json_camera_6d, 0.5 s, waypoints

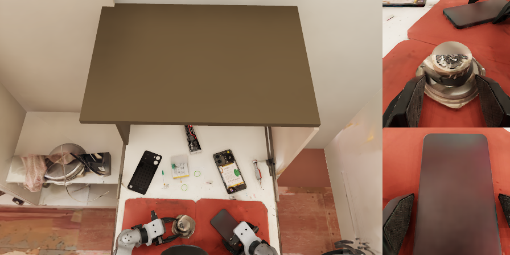R 141 357 1069, -51 -18 84, 74 -59 32, 82. L -50 337 1060, 88 -8 47, 31 85 -43, 47. Camera 1126, 1 -46 -89
{"right": {"position": [0.141, 0.357, 1.069], "rotation": [-0.441, -0.786, -0.433, 0.741, -0.591, 0.318], "gripper": 0.082}, "left": {"position": [-0.050, 0.337, 1.060], "rotation": [0.369, -0.526, -0.766, 0.308, 0.847, -0.433], "gripper": 0.047}}

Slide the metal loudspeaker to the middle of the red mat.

{"right": {"position": [0.141, 0.357, 1.069], "rotation": [-0.441, -0.787, -0.432, 0.741, -0.591, 0.319], "gripper": 0.082}, "left": {"position": [-0.032, 0.340, 1.060], "rotation": [0.368, -0.526, -0.767, 0.276, 0.849, -0.450], "gripper": 0.046}}
